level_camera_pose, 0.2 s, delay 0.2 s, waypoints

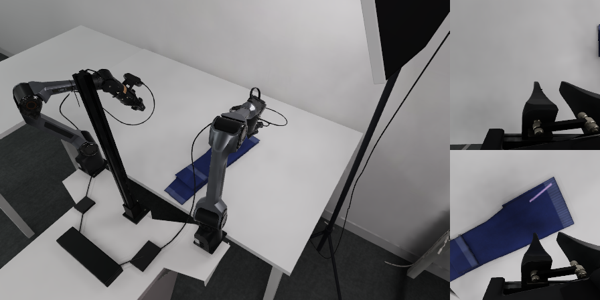R 88 920 953, -14 96 25, 93 5 36, 40. L -355 833 1044, 28 86 43, 81 3 -59, 41. Camera 1002, 1 73 69, 100 -1 0
R522730488486596525593505536040 L411708511528586543581503441041

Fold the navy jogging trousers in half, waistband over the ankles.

R527733496492597522588496548045 L399711513530585543581502441041
